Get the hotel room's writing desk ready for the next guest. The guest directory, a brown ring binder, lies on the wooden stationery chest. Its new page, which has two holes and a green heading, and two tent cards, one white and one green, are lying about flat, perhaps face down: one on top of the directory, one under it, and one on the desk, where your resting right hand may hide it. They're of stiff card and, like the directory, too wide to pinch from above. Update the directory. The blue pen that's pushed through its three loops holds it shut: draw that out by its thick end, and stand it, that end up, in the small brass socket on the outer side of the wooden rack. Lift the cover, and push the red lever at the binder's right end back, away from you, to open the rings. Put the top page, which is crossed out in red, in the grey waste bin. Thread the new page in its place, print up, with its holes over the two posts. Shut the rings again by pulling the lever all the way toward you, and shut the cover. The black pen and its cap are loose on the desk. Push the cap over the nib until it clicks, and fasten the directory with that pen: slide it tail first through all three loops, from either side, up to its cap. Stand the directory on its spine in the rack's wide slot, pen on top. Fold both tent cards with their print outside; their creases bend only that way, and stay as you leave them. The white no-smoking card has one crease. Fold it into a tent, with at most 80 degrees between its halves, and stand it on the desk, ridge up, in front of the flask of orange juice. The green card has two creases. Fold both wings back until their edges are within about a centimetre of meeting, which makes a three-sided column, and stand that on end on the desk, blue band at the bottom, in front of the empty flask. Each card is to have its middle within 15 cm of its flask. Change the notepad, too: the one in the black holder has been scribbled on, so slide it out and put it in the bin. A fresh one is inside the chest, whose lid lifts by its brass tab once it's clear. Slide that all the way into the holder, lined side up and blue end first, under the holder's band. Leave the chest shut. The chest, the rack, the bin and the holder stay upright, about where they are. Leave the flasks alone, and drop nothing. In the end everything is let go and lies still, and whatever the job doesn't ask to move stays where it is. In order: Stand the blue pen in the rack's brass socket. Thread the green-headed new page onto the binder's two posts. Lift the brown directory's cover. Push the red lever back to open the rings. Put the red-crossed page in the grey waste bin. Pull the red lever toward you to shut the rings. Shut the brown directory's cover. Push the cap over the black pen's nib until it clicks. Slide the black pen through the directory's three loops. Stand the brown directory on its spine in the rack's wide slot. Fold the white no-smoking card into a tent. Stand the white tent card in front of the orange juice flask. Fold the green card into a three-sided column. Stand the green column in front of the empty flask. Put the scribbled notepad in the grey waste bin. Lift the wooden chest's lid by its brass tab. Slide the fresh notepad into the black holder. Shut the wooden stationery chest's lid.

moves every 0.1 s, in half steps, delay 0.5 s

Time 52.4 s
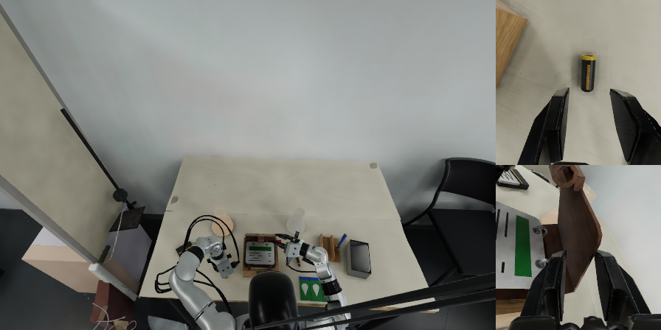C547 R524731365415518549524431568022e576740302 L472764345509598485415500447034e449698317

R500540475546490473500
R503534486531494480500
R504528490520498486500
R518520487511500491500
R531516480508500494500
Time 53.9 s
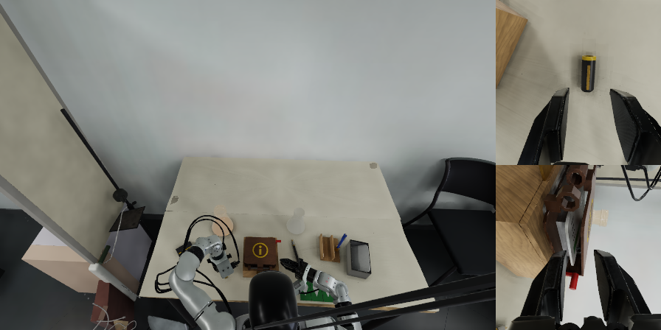C547 R530743347414517548483402505022e582740285 L472764345510598485415500447034e449698317

hold
hold
hold
R509510506500498486508
R517518511500494469508
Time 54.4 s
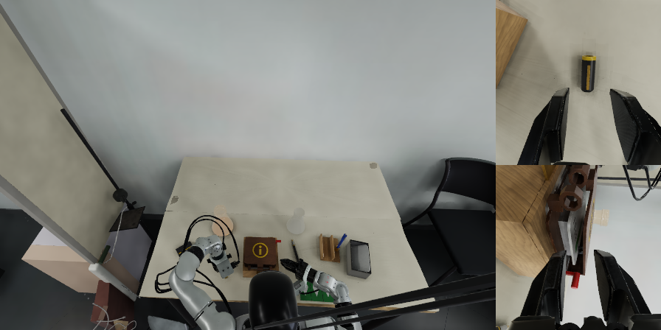C547 R530744347414517549483402505022e582739285 L472764345510598485415500447034e449698317

R527530518499488446500
R533536521501484434500
R537540522501484428500
R540542522499484426500
R543546522499486424500
R546546522498486422500
R546548522498486422500
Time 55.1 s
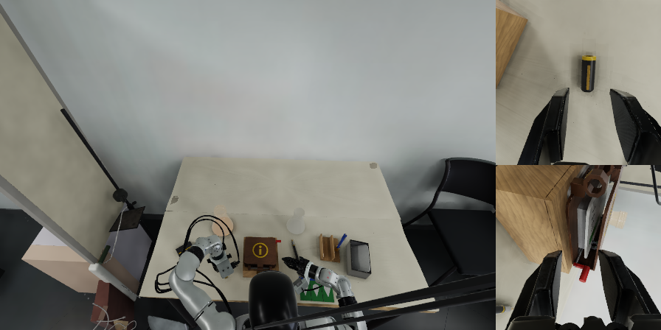C547 R534747350418536546462408503030e585735289 L472764345510598485415500447034e449698317

R550546523498486422500
R551548522499486421500
R554546522499486421500
R544536518499488435500
R538526515499492449500
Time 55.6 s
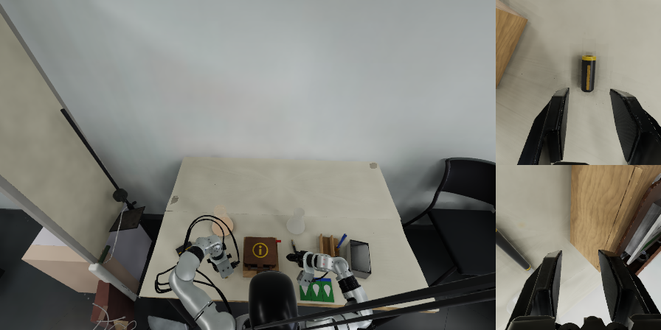C547 R541755355444574538419442494030e588726302 L472764345510598485415500447034e449698317

R526514511501498470500
R516504510501500484500
R509496508503500494500
R506492508
R503492508
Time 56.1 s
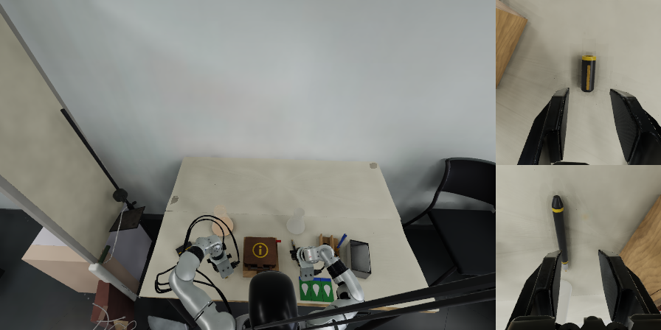C547 R549763359484593533402489483030e583721313 L472764345510598485415500447034e449698317

R503492508
R501492507
R503496506
R503496503
hold
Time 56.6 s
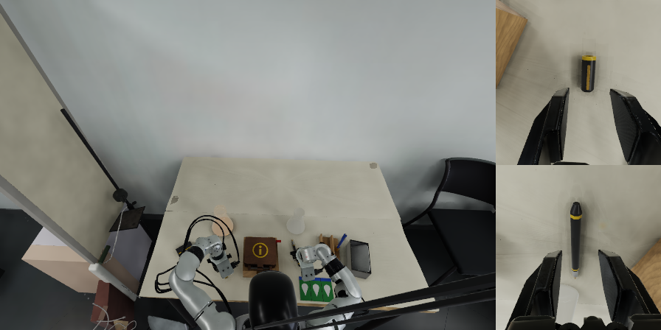C547 R551765360493594532402498482030e582721315 L472764345510598485415500447034e449698317

hold
hold
hold
R499516507500502500500 L500516500
R497530514 L501532501501498501500
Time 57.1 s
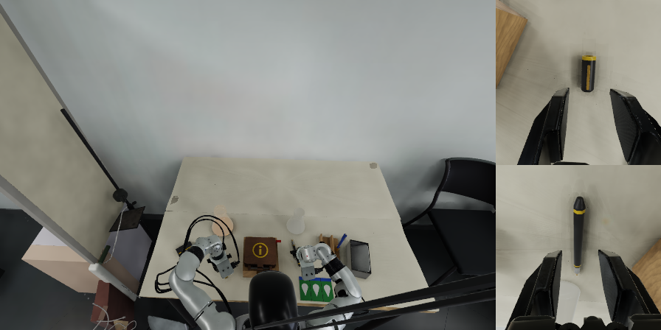C547 R552764361494594533402500482030e581721315 L472764345510598485415500447034e449698317

R500540517501504499500 L501538501
R504540513 L501532501
R503538508 L500528500
R501536507 L501528499
R503526503 L500518500
R504516499 L497510500
R501508496 L497504500
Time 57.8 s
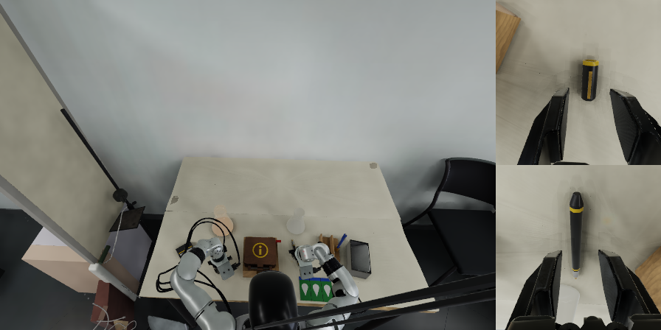C547 R551768363493594534401499483030e580723316 L473769344510598485416500447034e450700318

R501508496 L497502500
R501506496
R500506494
R501506496
R500504497
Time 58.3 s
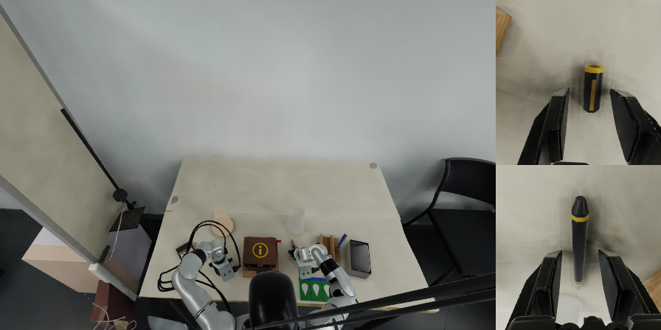C547 R551772365494593535401499484030e578725316 L473772344510598486416500447034e450702318

R500504497
R501504496
R500504497
R500504497
R500504497
R500504497
R500504497
R500504497
R500504497497500500470 L500500500500500500473
R500504497497500500470 L500500500500500500473
R497504494499500501484 L500500500500500500485
R494504494497498503492 L500500500500500500495
R494504494497498503492 L500500500500500500495
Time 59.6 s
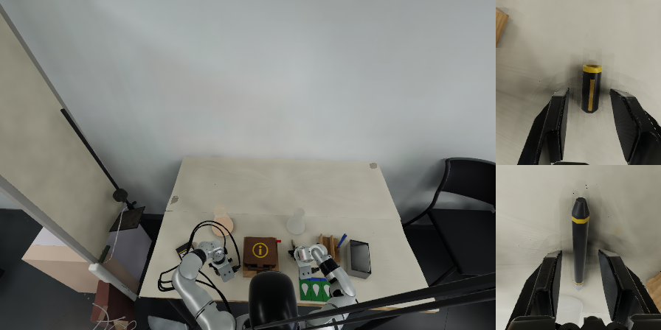C547 R551773365494593535401500484030e578725316 L473773344509598485416500446034e450702318

R494504494497498503492 L500500500500500500495
R494504494
R494504494
R494486494 L500484500
R494470494 L500468500
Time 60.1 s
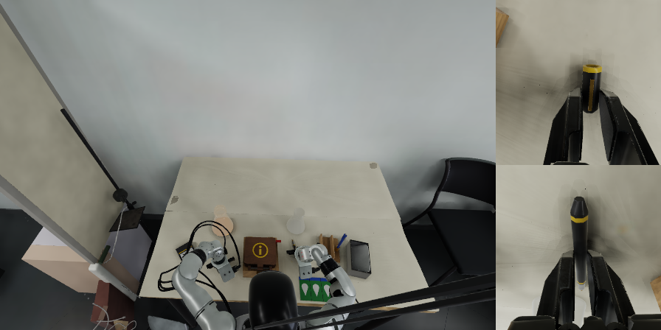C547 R552773365496593536401501485009e578724316 L473773344509598485416500446013e450701318

R490434493507490521492 L510432510504504501490
R487402502520484542492 L523406520510506501490
R479386502532478562492 L540382533518512501490
R466386498536472572492 L547376540524514501490
R463382495543472573492 L553372546525516503490
R460374492545472574492 L553372549525516503490
R450366482546472576492 L546368553528518502490e534468511
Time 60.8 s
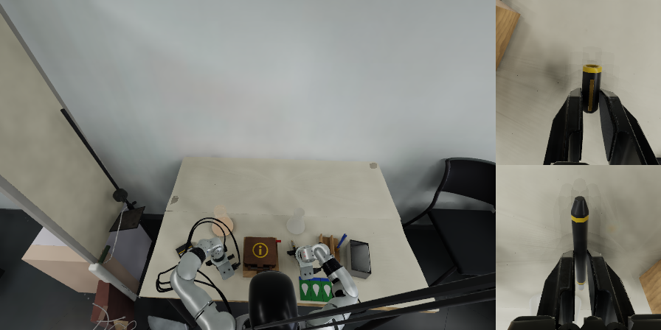C547 R552768363488593534402494482009e581723314 L473765346507599488415500448013e450698317

R446364478548472574492 L539364555533518501490e537470511
R437368475548472574492 L525358561540522502490
R433372477546474573492 L513354563547526504490
R428384477542474574492 L526364556554530505490
R425394477540474573492 L544370546557534508490
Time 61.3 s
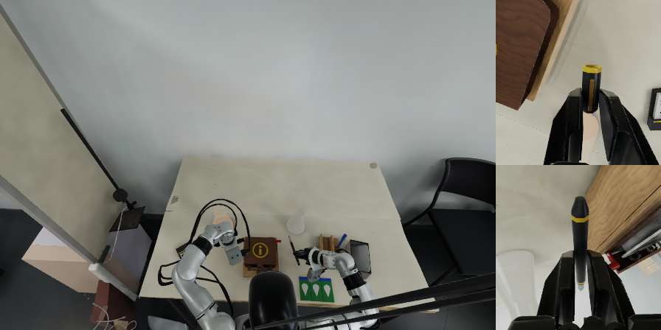C547 R545749358436564543423451459009e590721301 L482739356503600505409505459013e455687317

R439420482533480558492 L585404519551530508490
R453442485526484542492 L615432500544524507490
R477468492514492520492 L633456484538520507490
R490482496509496508492 L641462481537520505490
R500492500 L613470485528514502490
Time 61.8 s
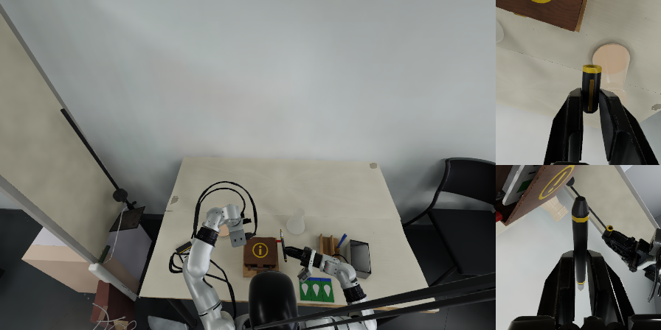C547 R530724351407505536470434431009e589728295 L488709369502593536403510480013e464680319

R500494503 L585474491523510500490
R500494503 L541482498513502498490
R500494503 L516488501506500497490
R501494501 L500492506
R501496501 L499492504
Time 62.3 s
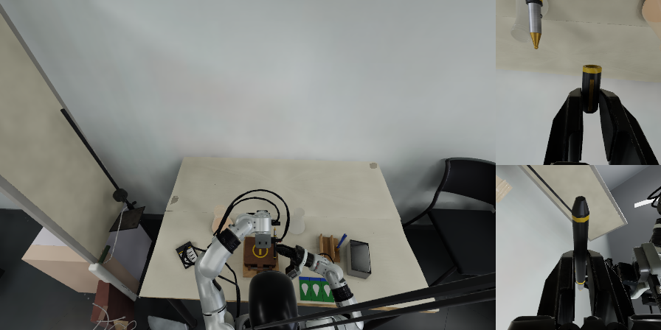C547 R522716349406478527492439421009e583736297 L515696368506578562400506503013e474672317

L500494503
L499494501
L499496501
hold
hold
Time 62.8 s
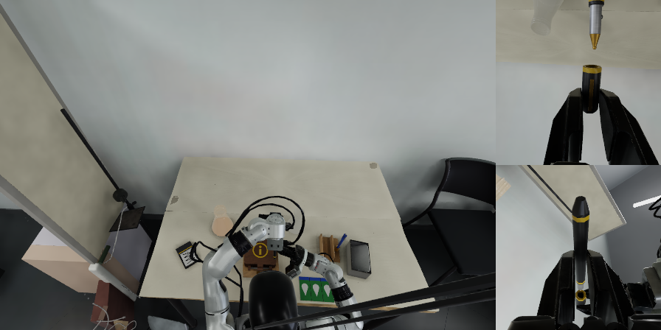C547 R522715349406477527492440421009e583735297 L522694367508574567400505507013e479671316

L497504497504498499490
L497510492507498496490
L498512490506500497490
L504510493
L504512493
L501516490
L503520486
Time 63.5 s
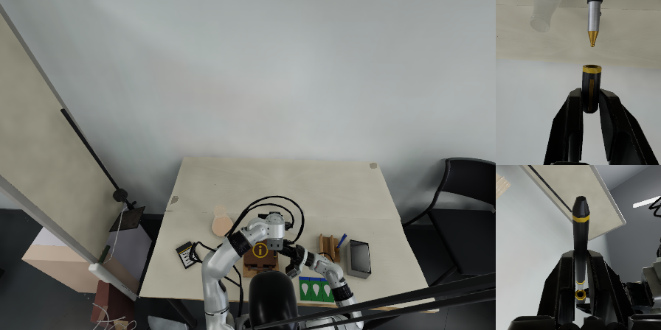C547 R522715349406477527492440420009e583735298 L522694367508573568400506505013e479671316

L503524486
L503526486
L501528484
L500530483
L501534482
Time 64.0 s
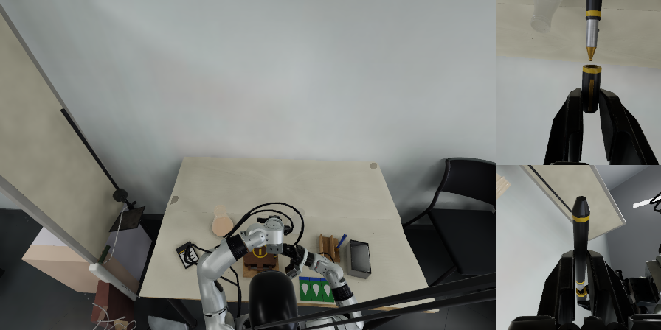C547 R522715349406477527492440420009e583735298 L522696365509571570400507505013e476671316

L501532482
L501534482
L501524487
L503520491
L504516493496502504490
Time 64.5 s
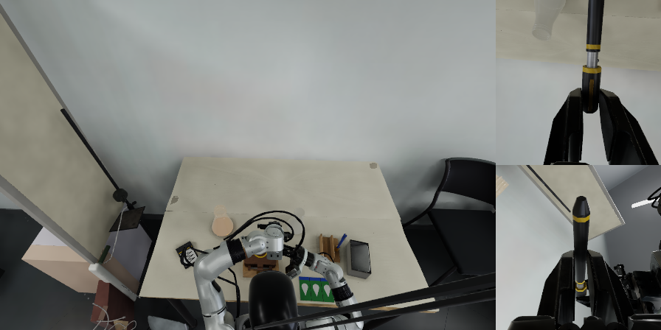C547 R522715349406477526493440420009e583735298 L522700362509571570400508505013e473671315

L504516493496502504490
L503508500496504504490
L503500506496504504490
L502492510496504504490
L499486513
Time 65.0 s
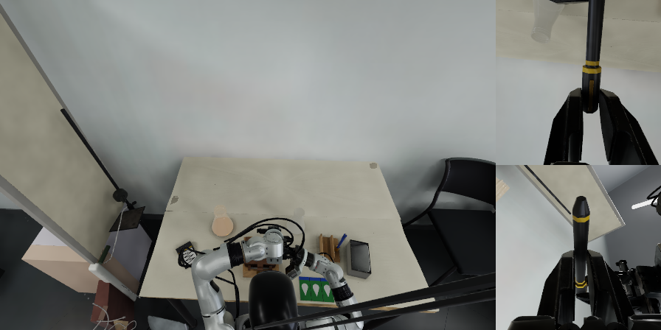C547 R522715348406478525493440421009e583735298 L522702360509569572400509504013e472671315

R497502497 L499488510
R497504494 L497492506
R497504494 L497494503
R497504494 L497496503
R497504494 L497496503
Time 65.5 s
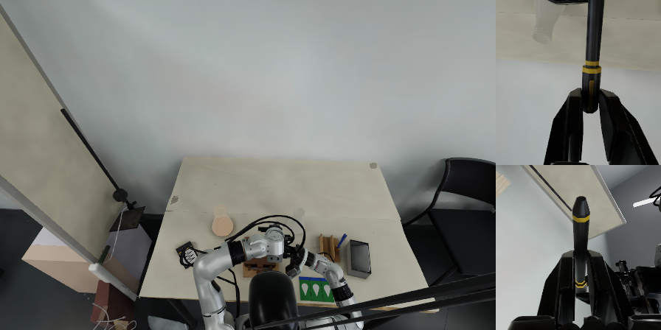C547 R522715350407477527492440420009e583735298 L523702361509570570400507506013e473671316

R499502496 L497494503
R499502496 L497494503
R499502496 L499496501
hold
hold
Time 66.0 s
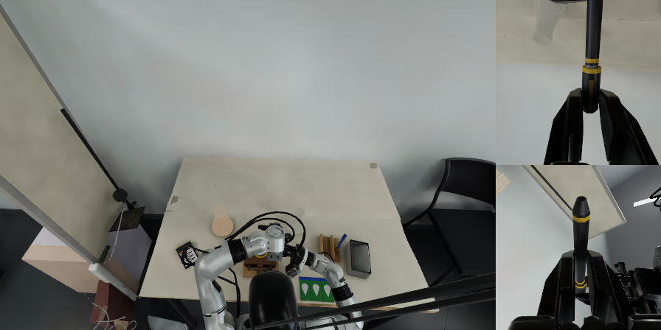C547 R523715350407477527491440420009e583735298 L523701362509572569400506507013e474671316

hold
hold
hold
hold
hold
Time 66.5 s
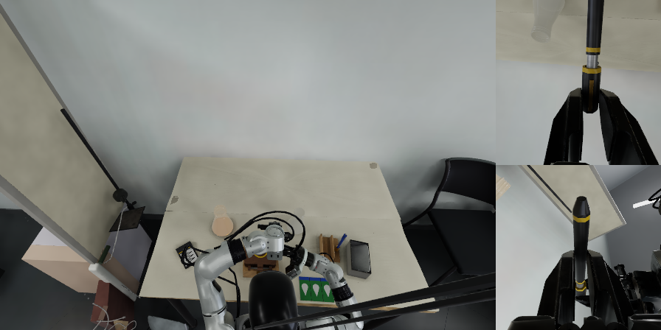C547 R522715349406478526492440421009e583735297 L522701362508571570400507505013e474671316

L500506494
L500514489
L501520484
L503526483496502501490
L501524484
L503530480
R501498504 L504526484494504503490
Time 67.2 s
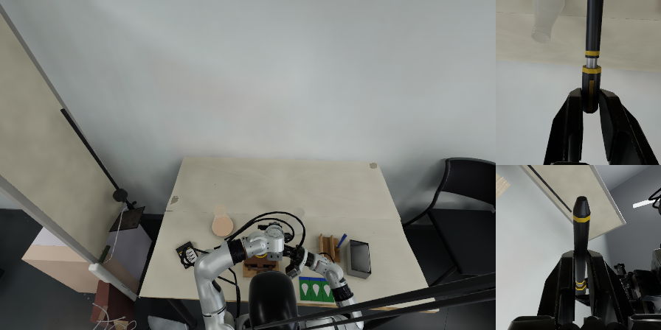C547 R522715349406477526492440420009e583735297 L522701362508571570400507505013e473671316

R501496507 L507522487494506503490
R503494508 L508520489493506504490
R503494508 L507520490493506504490
R503494508 L506514494493506504490
R503494508 L507508499493506504490
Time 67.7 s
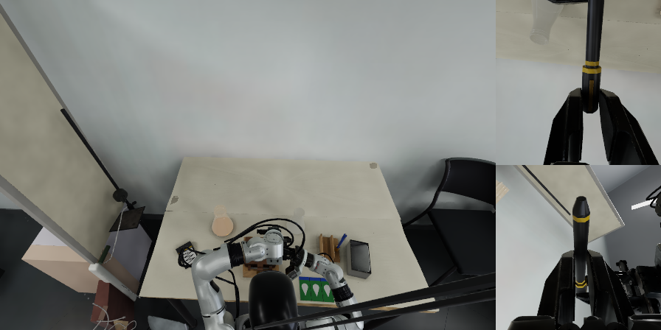C547 R522716348406478525493439421009e583735297 L521703360508570571400508503013e472671315

R503496506 L507502501493506504490
R501498504 L507498504493506504490
L503496506494504503490
L503492508
R500502497 L501494504
R499504496 L501496501
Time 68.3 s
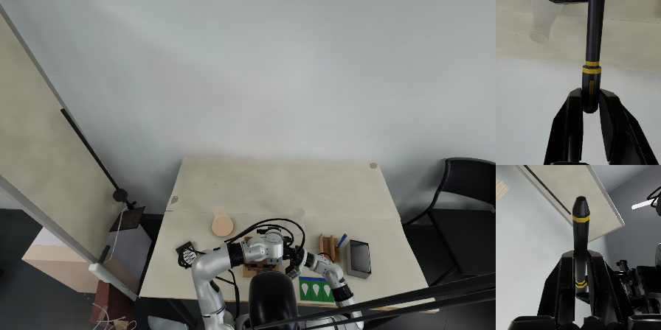C547 R522715348406478526493440421009e583735297 L521703360508570571400508503013e472671315

R499506496
R499506496
R499504496
R499504496
R500504497
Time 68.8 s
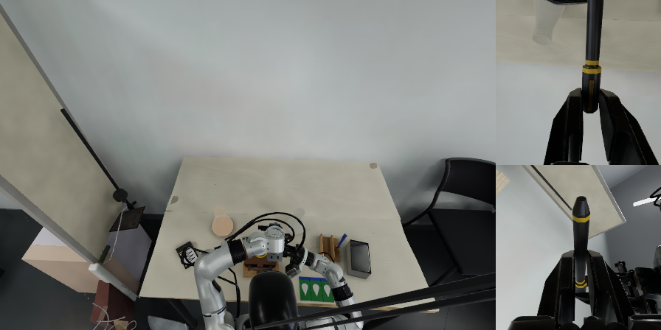C547 R522714350407476527492441420009e583735298 L522701361509572569400506506013e474671316

hold
hold
hold
hold
R499502499499500499521
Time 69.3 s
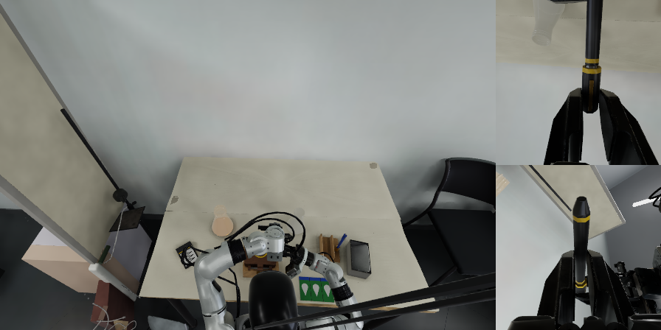C547 R522715349407477527492440420009e583735298 L522701361509572569400506506013e474671316

R499502499499500499521
R499500499500500500515
R499492499
R500494500
R500494500
R500496500
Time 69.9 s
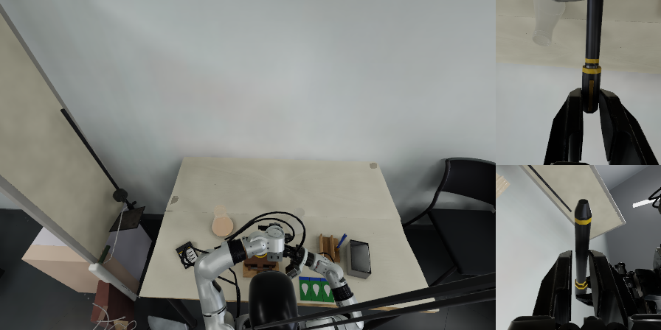C547 R522715349406478527492440421020e583735297 L522701361509572569400507506013e474671316

hold
hold
R516504496
R534508491
R555526492483508512500 L483506500490504487490
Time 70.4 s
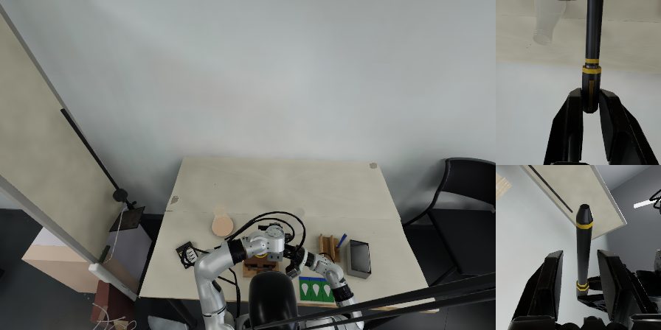C547 R522715349406478527492440421028e584735297 L522701361509572569400507506013e474671316

R566538495469516523500 L469510498480510475490
R555546498454522536500 L449516492464516457490
R542546502445526542500 L446520484457524447490
R530548504438524540500 L439518482451528438490
R525550503434522539500 L443514481453530437490
